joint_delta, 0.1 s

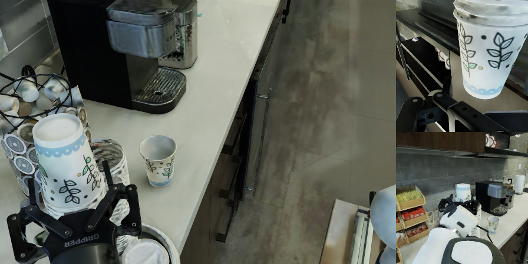R joints -56 -93 79 -122 -13 133 89, 503 282 386, 68 -70 24, 72 70 1, 88. Camera 206 526 763, 32 -68 -66, -91 -42 0

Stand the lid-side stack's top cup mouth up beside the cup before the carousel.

R483542497496478533515499
